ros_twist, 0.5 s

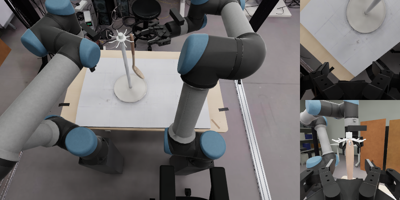R 444 14 378, -43 90 0, 90 43 -1, 60. L 327 288 316, 0 2 -100, -66 -76 -1, 85. Camera -169 1 948, 45 -1 -89, 2 -100 2

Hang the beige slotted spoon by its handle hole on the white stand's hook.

finished: true
